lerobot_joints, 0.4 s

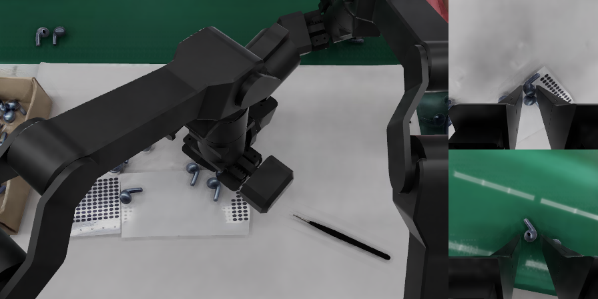R joints 1 141 115 -37 0 -15, 580 -220 20, 45 1 -89, 25 -96 12, 27. L joints -40 128 101 -64 0 0, 327 -42 37, 0 1 -100, -64 -76 0, 16. Camera 85 -48 630, 42 0 -91, 1 -100 0
{"right_j1.pos": 1.3, "right_j2.pos": 140.9, "right_j3.pos": 114.7, "right_j4.pos": -36.6, "right_j5.pos": 0.1, "right_j6.pos": -15.0, "right_grip.pos": 32, "left_j1.pos": -39.8, "left_j2.pos": 128.0, "left_j3.pos": 101.4, "left_j4.pos": -63.9, "left_j5.pos": -0.4, "left_j6.pos": 0.2, "left_grip.pos": 19}

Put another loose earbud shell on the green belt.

{"right_j1.pos": 1.4, "right_j2.pos": 140.0, "right_j3.pos": 116.2, "right_j4.pos": -38.8, "right_j5.pos": 0.4, "right_j6.pos": -14.7, "right_grip.pos": 33, "left_j1.pos": -39.8, "left_j2.pos": 127.7, "left_j3.pos": 102.1, "left_j4.pos": -64.8, "left_j5.pos": -0.4, "left_j6.pos": 0.2, "left_grip.pos": 11}
